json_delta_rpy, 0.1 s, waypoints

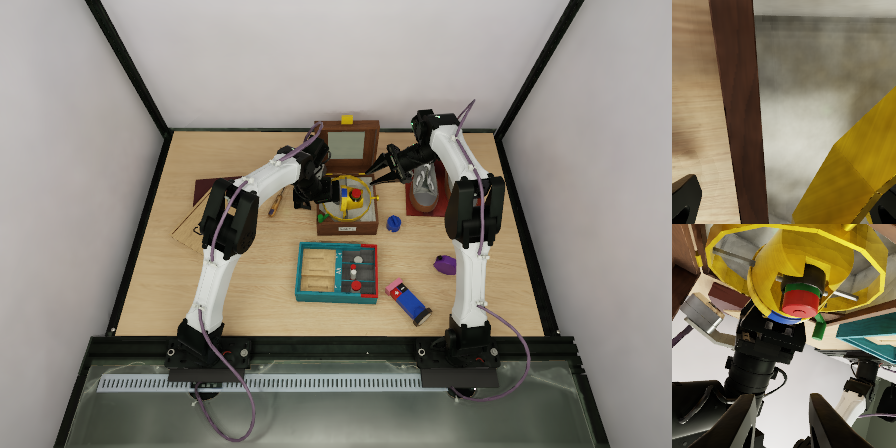R 428 -108 172, -11 82 -56, -88 -34 -33, 28. L 427 29 44, 9 -31 -95, 0 -95 31, 89. Camera -179 -1 961, 50 -1 -86, 0 -100 1

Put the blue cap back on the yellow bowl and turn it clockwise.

{"right": {"position": {"x": -16.8, "y": -15.7, "z": -27.3}, "rotation": {"roll": -9.6, "pitch": -4.9, "yaw": 11.4}}, "left": {"position": {"x": 0.4, "y": 0.1, "z": -0.5}, "rotation": {"roll": -0.1, "pitch": -0.1, "yaw": -0.5}}}
